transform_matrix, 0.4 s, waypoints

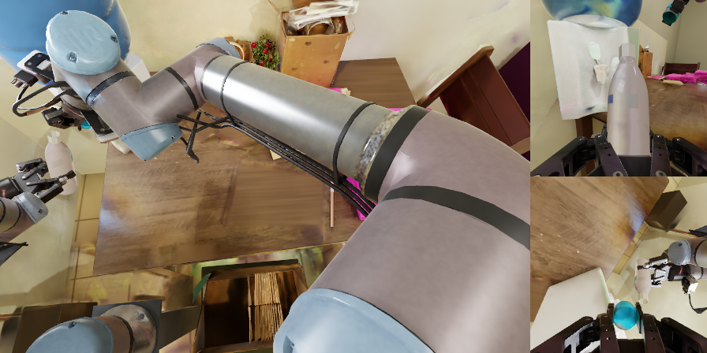R 448 337 253, 26 50 -83, -55 78 30, 33. L 446 504 47, 60 -76 -25, -78 -63 1, 53. Camera 68 0 747, 41 -8 -91, -9 -100 4
right matrix: -0.794 -0.551 0.257 0.448 -0.381 0.780 0.497 0.337 -0.474 0.296 -0.829 0.253; gripper: 0.033
left matrix: 0.166 -0.780 0.603 0.446 -0.187 -0.625 -0.758 0.504 0.968 0.013 -0.249 0.047; gripper: 0.053

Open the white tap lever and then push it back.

right matrix: -0.985 -0.126 -0.117 0.436 -0.165 0.887 0.430 0.265 0.049 0.443 -0.895 0.268; gripper: 0.000
left matrix: 0.120 -0.896 0.428 0.423 -0.219 -0.444 -0.869 0.378 0.968 0.011 -0.249 0.107; gripper: 0.012
